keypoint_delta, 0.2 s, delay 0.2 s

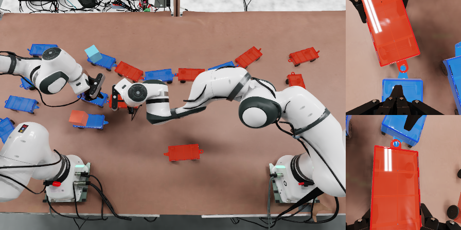R -243 1004 446, -31 90 32, 1 -33 94, 69. L -392 982 464, 19 98 -5, -34 2 -94, 0. Camera 1041, -1 94 34, 100 1 0

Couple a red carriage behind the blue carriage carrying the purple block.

R499506499501486540500512464 L496510500498500490502500498
